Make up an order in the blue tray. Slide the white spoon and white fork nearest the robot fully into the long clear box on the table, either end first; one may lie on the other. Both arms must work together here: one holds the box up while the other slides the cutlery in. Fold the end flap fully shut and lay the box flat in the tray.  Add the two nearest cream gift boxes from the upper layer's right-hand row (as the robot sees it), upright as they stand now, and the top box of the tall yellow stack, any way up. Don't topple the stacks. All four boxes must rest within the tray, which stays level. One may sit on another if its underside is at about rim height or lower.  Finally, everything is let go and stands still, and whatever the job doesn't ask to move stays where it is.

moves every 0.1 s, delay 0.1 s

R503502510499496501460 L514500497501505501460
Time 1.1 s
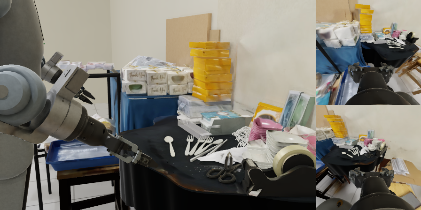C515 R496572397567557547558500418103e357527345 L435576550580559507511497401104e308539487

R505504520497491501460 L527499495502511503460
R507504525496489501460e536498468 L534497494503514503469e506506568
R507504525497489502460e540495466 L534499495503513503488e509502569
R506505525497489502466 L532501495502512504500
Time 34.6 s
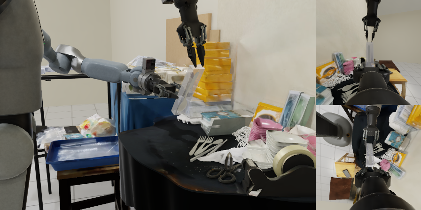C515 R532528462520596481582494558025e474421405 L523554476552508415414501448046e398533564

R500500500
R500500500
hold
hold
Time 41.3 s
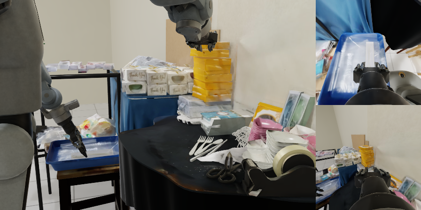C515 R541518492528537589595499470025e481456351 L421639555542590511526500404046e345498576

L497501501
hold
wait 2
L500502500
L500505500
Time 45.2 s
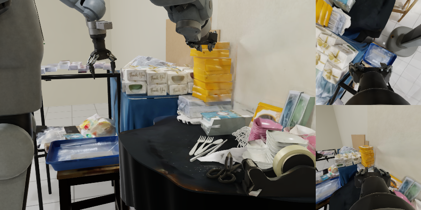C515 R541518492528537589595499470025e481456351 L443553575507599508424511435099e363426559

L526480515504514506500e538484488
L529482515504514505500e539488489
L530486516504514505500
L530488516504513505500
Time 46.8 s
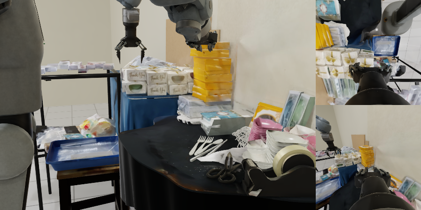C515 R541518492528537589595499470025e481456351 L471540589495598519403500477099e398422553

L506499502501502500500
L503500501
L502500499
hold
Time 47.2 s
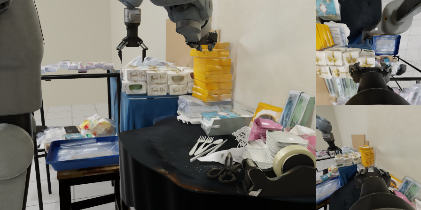C515 R541518492528537589595499470025e481456351 L472540589496598520402500479099e399423553

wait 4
L501502500
L502504500500501501500
L503505500
L504505501
L504505502500501499500
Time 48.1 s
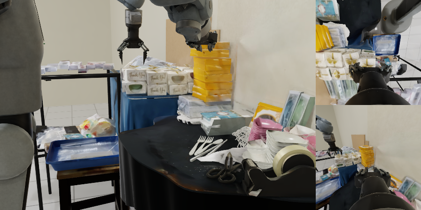C515 R541518492528537589595499470025e481456351 L473542589495598520402499480099e401423553

L504504502
L503504501
L502504501
L501504501
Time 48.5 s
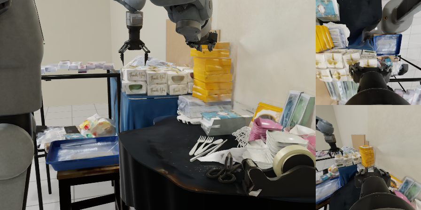C515 R541518492528537589595499470025e481456351 L474544589496598520402499481099e402424553

L500504502
L500505502
L499506502
L499507503
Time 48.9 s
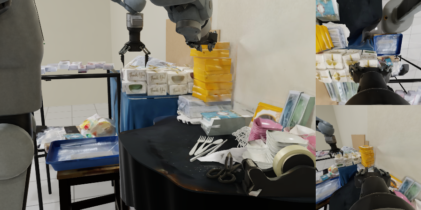C515 R541518492528537589595499470025e481456351 L475545589496598520402500482099e403425554

L499506503
L498506503
L499506503
L498507503
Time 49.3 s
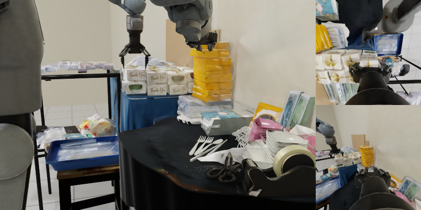C515 R541518492528537589595499470025e481456351 L475548590496598520402500482099e403426554

L498506503
L498506503
L498507503
L498507503
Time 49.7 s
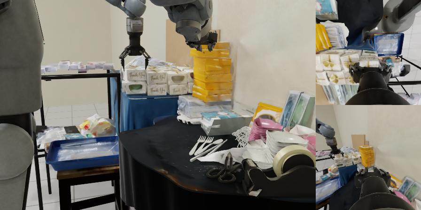C515 R541518492528537589595499470025e481456351 L475550590496598520402500482099e404427555

L498506503
L499504503
L499501503
L499500503
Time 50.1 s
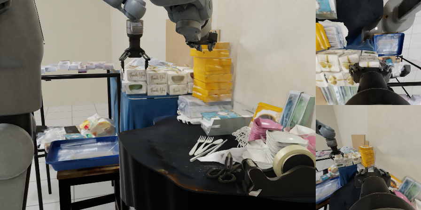C515 R541518492528537589595499470025e481456351 L474552590496598520402499482099e405428555

L499500503
L499500502
L499500502
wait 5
L500499500500501500463
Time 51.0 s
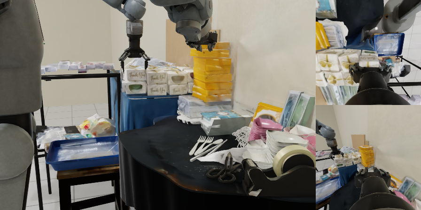C515 R541518492528537589595499470025e481456351 L474552591496598520402500481099e405428556

L500499500500501500463
L500500500500500500473
L499501500500500501488
L499501500500500501488
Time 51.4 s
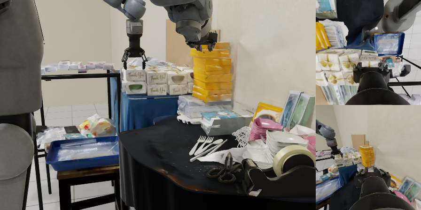C515 R541518492528537589595499470025e481456351 L474552591496598520402500481075e404428555

L500501499500500500488
L494490497
L488478495
L479481492
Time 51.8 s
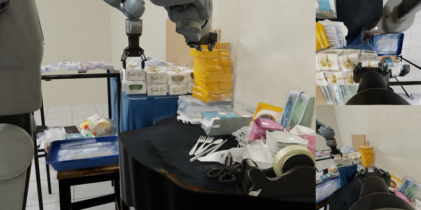C515 R541518492528537589595499470025e481456351 L472550591496598520402499481075e402427555

L472491488
L466499484499499501490
L467498484
L467498485e465496504
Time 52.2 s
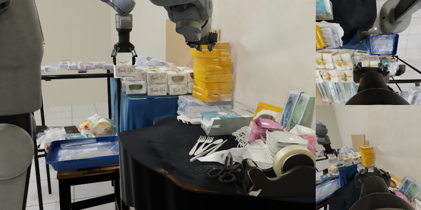C515 R541518492528537589595499470025e481456351 L461546586495598520402499480075e391422554

L467500485500499500490e463499505
L468506484
L469510485
L473519488
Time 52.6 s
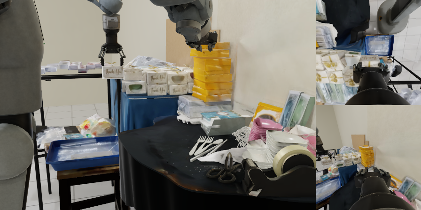C515 R541518492528537589595499470025e481456351 L446548581495598520402499479075e379421556

L478525490500499500490
L484530493
L489533495e502517516
L493536498e506521518
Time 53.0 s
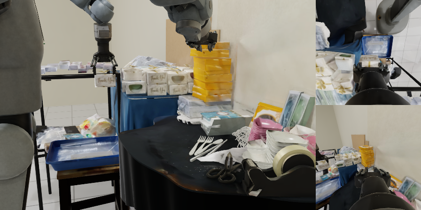C515 R541518492528537589595499470025e481456351 L440558579495598521402500478075e376424559

L497536497
L499535499
L498535501500499500490
L499534502
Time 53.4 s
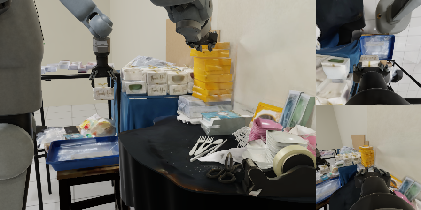C515 R541518492528537589595499470025e481456351 L438573578495598520403499478075e381432565

L499534502
L499535502
L499535502
L499535502500499500490
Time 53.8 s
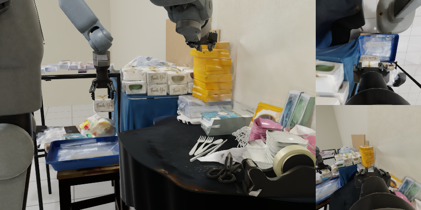C515 R541518492528537589595499470025e481456351 L438589578495598520403499477075e389442570

L499535502
L499535502
L499535502
L500535503
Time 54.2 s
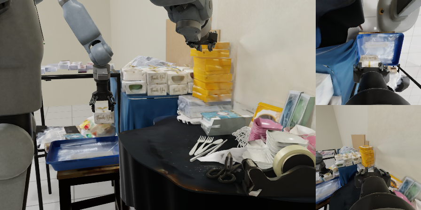C515 R541518492528537589595499470025e481456351 L437602579495598520403499477075e394451574

L499535502
L500535502
L501535502
L501532502
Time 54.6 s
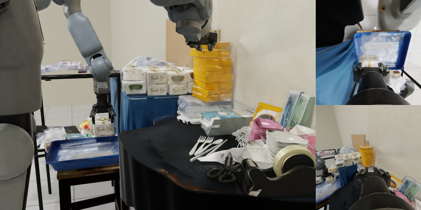C515 R541518492528537589595499470025e481456351 L436618579495598520403499476075e402462576

L501526502
L502521501
L503512501
L503509500
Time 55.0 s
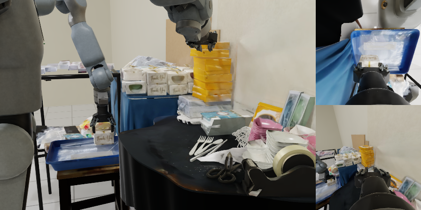C515 R541518492528537589595499470025e481456351 L436627579494598520403499476075e406470576

L503510500
L502511500
L502509500
L503507500e510503496
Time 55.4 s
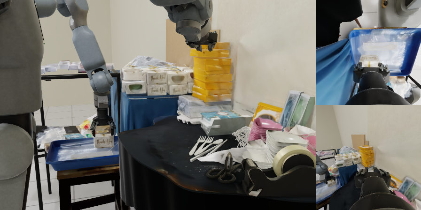C515 R541518492528537589595499470025e481456351 L436631579494598520403499476075e408473576

L503506500e510502496
L502505502
L501506501
L502506500
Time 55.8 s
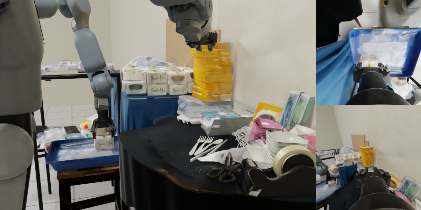C515 R541518492528537589595499470025e481456351 L436633580494598520403499476075e410474575

L503503499
L503500500
L503499500
L503499500
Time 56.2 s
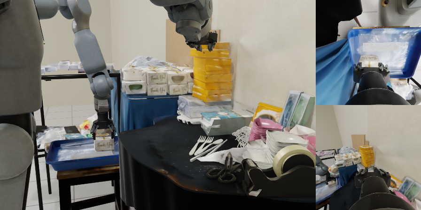C515 R541518492528537589595499470025e481456351 L436634579494598520403499476075e411475575

L503500500
L503500500
hold
hold
hold
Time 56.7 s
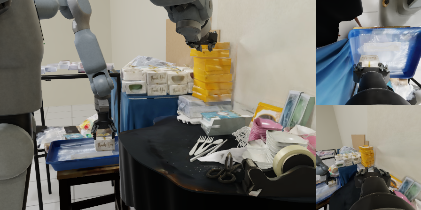C515 R541518492528537589595499470025e481456351 L437634580495598520403499476075e411475574

L500499500500499500525
L500498500500499500525
L500486500500500500520
L499475500500500500506
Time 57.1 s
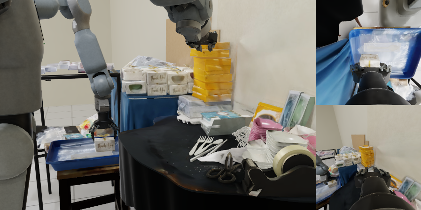C515 R541518492528537589595499470025e481456351 L437632579495598520403500476098e409472575

L499459500
L498447498
L503442495500498500500
L504443492
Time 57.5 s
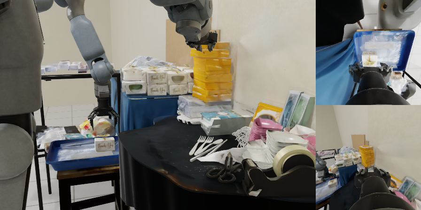C515 R541518492528537589595499470025e481456351 L438613580494598520403499475099e402458574

L504443491499497500500
L504443492499497500500
L505443493500497499500
L505443492
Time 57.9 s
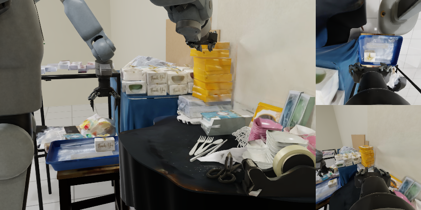C515 R541518492528537589595499470025e481456351 L440589577493598519404499471099e392442570

L504443492500498500500
L505443492500497500500
L510444495
L513445497500498500500
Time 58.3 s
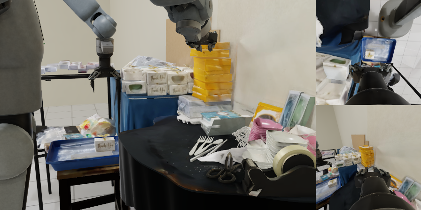C515 R541518492528537589595499470025e481456351 L442566574492598519405499468099e384430563

L522452502500497499500
L530460508501497499500
L531472511
L532481512
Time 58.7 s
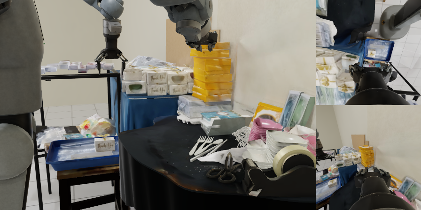C515 R541518492528537589595499470025e481456351 L453549575492598519406499465099e385424557

L530489513500498500500
L532491514
L532494515
L533496515
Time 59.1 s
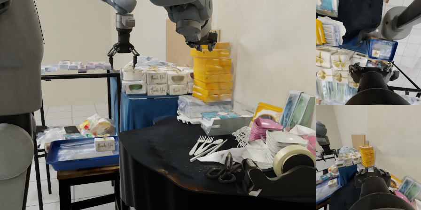C515 R541518492528537589595499470025e481456351 L466546580492598519407499464099e395425556

L532497515500498500500
L533497515
L533496516
L533496516
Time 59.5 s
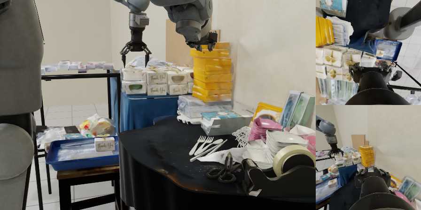C515 R541518492528537589595499470025e481456351 L479544586492598519407499463099e406429555

L530497514500498500500
L525498512
L520498510
L511498506
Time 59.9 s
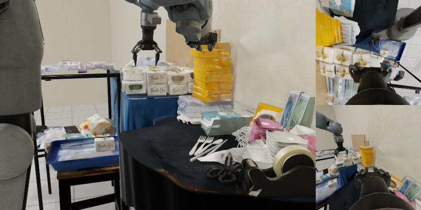C515 R541518492528537589595499470025e481456351 L489543590491598519408499462099e416433553

L509499505
L510499504
L510500504
L508499504
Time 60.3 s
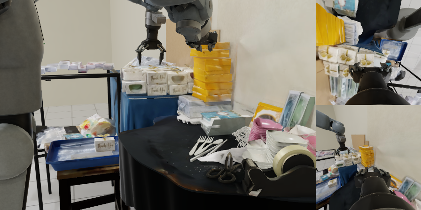C515 R541518492528537589595499470025e481456351 L493543592491598519408499461099e419435553

L505500503
L505500502
L505500501
L505500502
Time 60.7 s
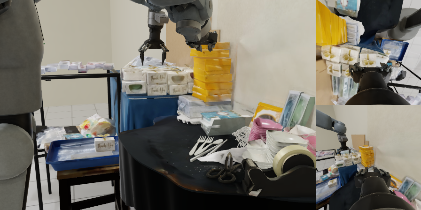C515 R541518492528537589595499470025e481456351 L496543593492598519408499461099e422437552

L504500502
L502501501e506499494
Le504497494
L499499502
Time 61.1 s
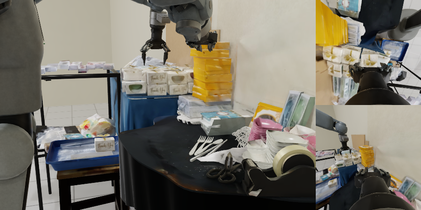C515 R541518492528537589595499470025e481456351 L498543593491598518408499461099e424438551

L499499502
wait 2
L498501502500499500500
L498504502
L497506503
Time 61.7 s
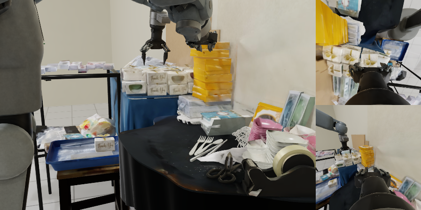C515 R541518492528537589595499470025e481456351 L497543594491598519408499461099e424438551

L497508502
L496509502
L496509501500499500500
L496508502
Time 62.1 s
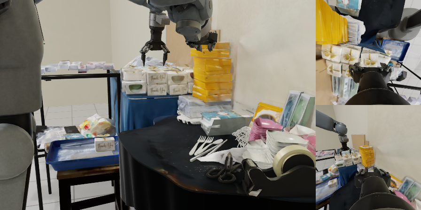C515 R541518492528537589595499470025e481456351 L497544595492598519408500461099e424438551

L496508501e504500497
L498508501e505500496
L499507500
L499508500
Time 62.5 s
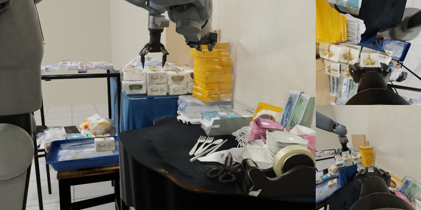C515 R541518492528537589595499470025e481456351 L496547596492598519408500460099e424438551

L499509500
L498509500
L498509500
L498509501
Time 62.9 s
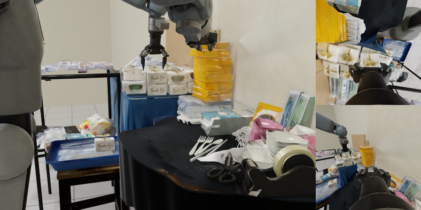C515 R541518492528537589595499470025e481456351 L496549596492598519408500460099e425439551

L497509501
L498509501
L498508501
L497509501
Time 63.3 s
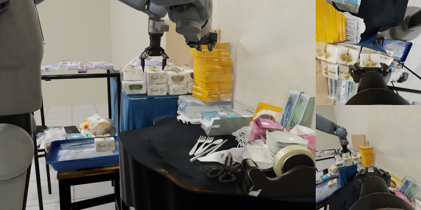C515 R541518492528537589595499470025e481456351 L496551596492598519408500460099e425440552

L498509501
L498509501
L498507501
L498504501
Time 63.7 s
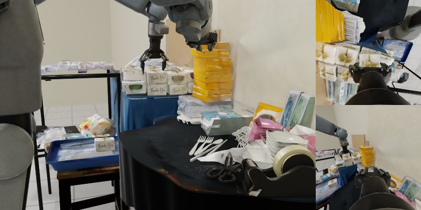C515 R541518492528537589595499470025e481456351 L496554597492598519408500460099e426441552

L499502501
L499502500
L499502500
L499502500
L499502500
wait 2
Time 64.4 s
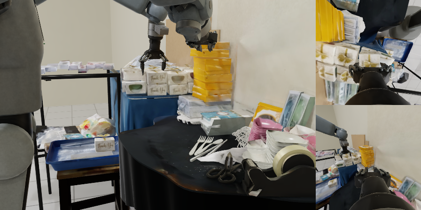C515 R541518492528537589595499470025e481456351 L495554597492598519408500460099e426442552

L500500500500500500462
L500500500500500500462
L500500500500500500473
L499500500500500500488
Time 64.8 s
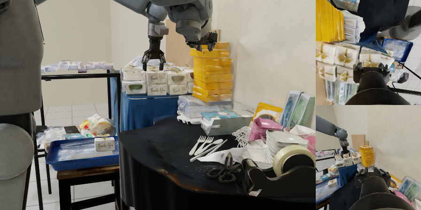C515 R541518492528537589595499470025e481456351 L495554597492598519408500460074e426442552

L499500500500500500489
L499500500500500500489
L500500500500500501489
L494489498
L489478495
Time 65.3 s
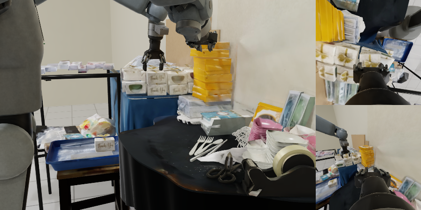C515 R541518492528537589595499470025e481456351 L494554597491598519408499460074e424440552

L480480491
L472490489500501499490
L466497486
L466496484500502501490
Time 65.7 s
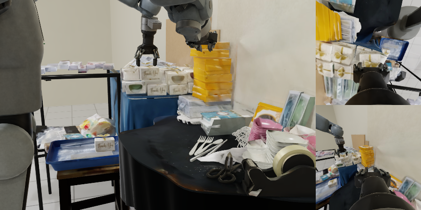C515 R541518492528537589595499470025e481456351 L486548594492598519408500460074e416433552

L468496484
L468496485499502500490e466487507
L467496485e464489508
L469496484500502499490
